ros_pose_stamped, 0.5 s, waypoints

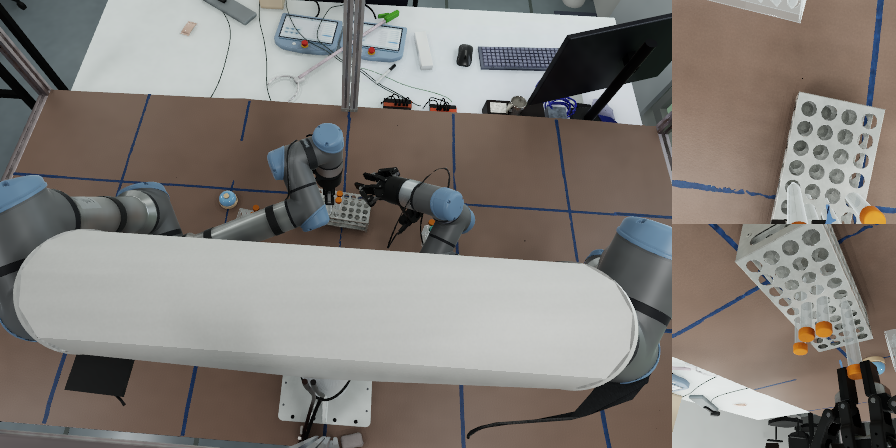R 504 -63 271, 49 68 -55, -82 58 0, 36. L 491 36 182, 0 1 -100, 99 10 0, 21. Camera -151 -27 1394, 42 3 -91, 7 -100 0
right_pose: {position: {x: 0.5039, y: -0.0634, z: 0.2711}, orientation: {x: -0.404, y: 0.781, z: 0.217, w: 0.424}}
right_gripper: {position: 0.0361}
left_pose: {position: {x: 0.4914, y: 0.0363, z: 0.1818}, orientation: {x: -0.670, y: -0.742, z: -0.002, w: 0.004}}
left_gripper: {position: 0.0206}

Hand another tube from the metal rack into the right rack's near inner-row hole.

right_pose: {position: {x: 0.5036, y: -0.0632, z: 0.2710}, orientation: {x: -0.404, y: 0.781, z: 0.216, w: 0.424}}
left_pose: {position: {x: 0.4927, y: 0.0374, z: 0.2245}, orientation: {x: -0.677, y: -0.736, z: 0.002, w: 0.000}}
left_gripper: {position: 0.0000}
